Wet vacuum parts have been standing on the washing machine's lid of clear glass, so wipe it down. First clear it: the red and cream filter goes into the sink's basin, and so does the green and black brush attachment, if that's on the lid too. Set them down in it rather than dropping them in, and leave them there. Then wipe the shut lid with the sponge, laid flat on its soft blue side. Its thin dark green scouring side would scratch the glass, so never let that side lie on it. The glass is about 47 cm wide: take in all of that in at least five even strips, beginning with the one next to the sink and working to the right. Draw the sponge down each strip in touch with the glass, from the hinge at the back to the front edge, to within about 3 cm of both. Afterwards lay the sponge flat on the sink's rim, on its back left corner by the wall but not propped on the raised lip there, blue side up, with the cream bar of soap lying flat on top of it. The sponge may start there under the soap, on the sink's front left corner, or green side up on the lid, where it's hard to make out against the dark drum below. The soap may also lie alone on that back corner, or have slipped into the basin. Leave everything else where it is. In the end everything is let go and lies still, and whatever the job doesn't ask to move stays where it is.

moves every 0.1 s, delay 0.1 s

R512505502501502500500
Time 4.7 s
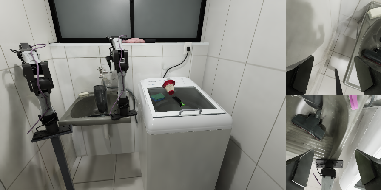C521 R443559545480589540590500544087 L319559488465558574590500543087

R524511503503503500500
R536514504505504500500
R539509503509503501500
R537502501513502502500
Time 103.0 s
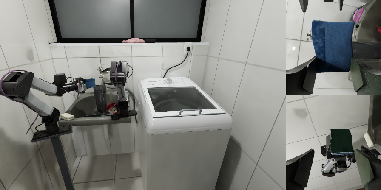C521 R419569521404523518519596481086 L392578510570505571514597480065

R535504511482516484500 L477517528482479484490
R535503511482515485500 L478512529483479484490
R533502513481515485500 L477506530485479484490
R532503515481516486500 L478505531485479484490
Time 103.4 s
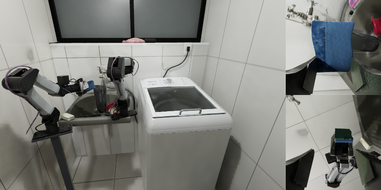C521 R430568529414539532528590466086 L386586517556513582530589465065

R521504508485511490500 L478509530484479484490
R512505501488507494500 L479514529482479484490
R504506497490503498500 L479517527481479483490
R503503497492503499500 L479519526481479483490
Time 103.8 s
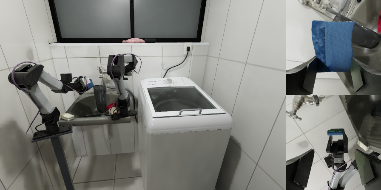C521 R436568532422551536533583455086 L380588526541519589548579462065

R503501499494502500500 L479521525481479484490
R502500499495502500500 L478522525480479484490
R502500499496502501500 L477522525480479484490
R501501499497502501500 L477522524480479484490
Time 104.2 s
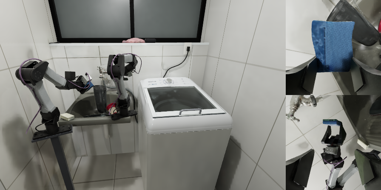C521 R437568532422553535534581452086 L376593534527530592565565460065

L476524523480478484490
L475526521479478484490
L476527520479478484490
L475528519479478484490
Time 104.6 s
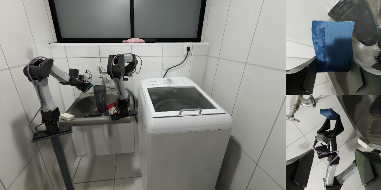C521 R437568532423553535533580450086 L371597543515542589579549464065

L476528518478478484490
L476529517478478484490
L477530516478478484490
L477531514477478484490
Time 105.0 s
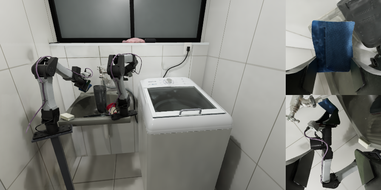C521 R437568532423553535532580449086 L365602552505555583591533473065

L477533513477478484490
L477533511476478484490
L478534510476478484490
L479536509476478484490
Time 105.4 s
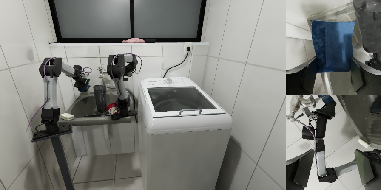C521 R437568532423553535532580449086 L360606560499566575597519485065

L481539507478481486490
L485542504480484489490
L488540499482487491490
L492535498486491493490
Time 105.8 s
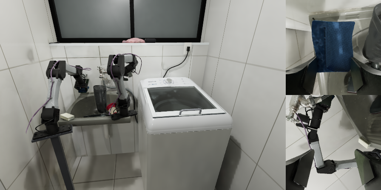C521 R437569532423553534532580449086 L355613568496577564600506500065

L494530497489493495490
L494526498492495496490
L494523499493496497490
L493522499494496497490
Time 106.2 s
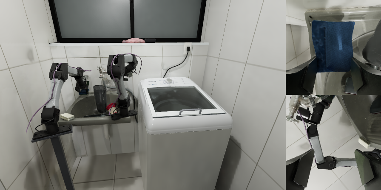C521 R437569532423553534532580449086 L354620570495581558600502505065

L493519497494496497490
L494517495494496497490
L494515495494497498490
L495514495494497498490
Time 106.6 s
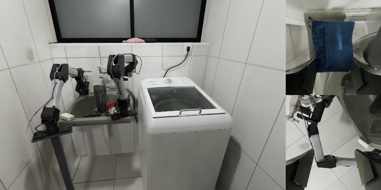C521 R437569532423553534532580449086 L354621571495582557600502505065

L495514494494497498490
L495515493494497498490
L495514492495497498490
L496512494496498498490
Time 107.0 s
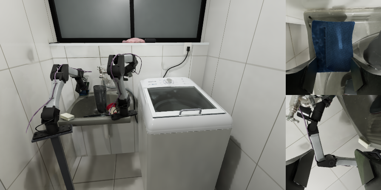C521 R437569532423553534532580449086 L353623571495583555600502507065

L499508497
L501508499
L503508500
L503507500
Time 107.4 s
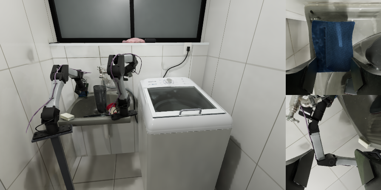C521 R437569532423553534532580449086 L352626570495585553600501509065

L503506500
L503506501500501500524
L503505501500501500524
L503505501501501500521
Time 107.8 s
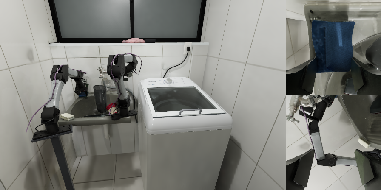C521 R437569532423553534532580449086 L352626570495585553600501509066

L503503501
L503503500
L502500500
L501498501
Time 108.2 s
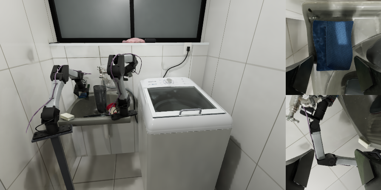C521 R437569532423553534532580449086 L352628570495585553600501509087

L500498500
L500498499
L500498499
L500498499
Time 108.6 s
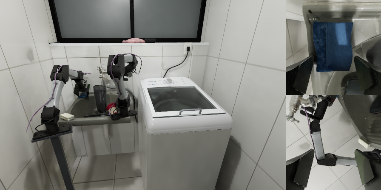C521 R437569532423553534532580449086 L352628570495584553600501509087

L500498499
L500498499
L500498499
L500498499
L500498499
L500498499
L500498499
L500498499
L500498499
L500498499
L500498499
L500498499
L500499499
L500498499
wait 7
L501486495
L501473492
L502460485501498500500
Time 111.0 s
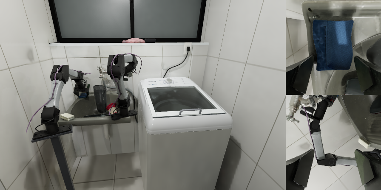C521 R437569532423553534532580449086 L352627569495585552600501509087

L502450481502497500500
L504461472503493500500
L506477466503490500500
L507494462502487501500
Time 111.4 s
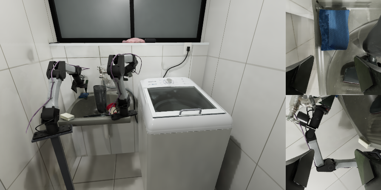C521 R437569532423553534532580449086 L352615563494585553600501509087

L507499469504485502500
L505497475508484502500
L503492477510483502500
L502489478511483503500
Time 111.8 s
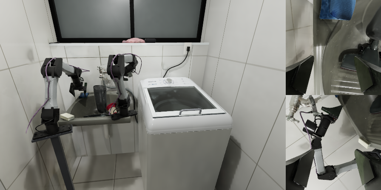C521 R437569532423553534532580449086 L356616543488588546598503520087

L503488480512483503500
L503490479511482503500
L503492477510482502500
L502493476510482502500
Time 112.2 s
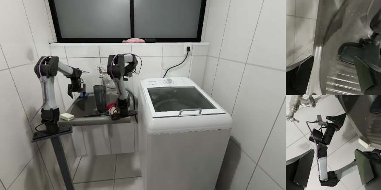C521 R437569532423553534532580449086 L358615530480586547594504533087

L502494474510482502500
L502494474509482503500
L503494474509481503500
L502496472508481503500
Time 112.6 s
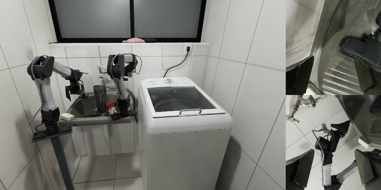C521 R437569532423553534532580449086 L360614517472584547589504545087

L501498466506481503500
L500499463505481503500
L500499462504481503500
L500500461504481503500
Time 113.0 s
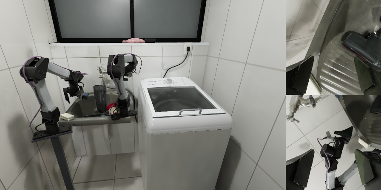C521 R437569532423553534532580449086 L362614505465581547583503556087

L499501459504481503500
L498501458503480504500
L498501457503480504500
L497501457503480505500
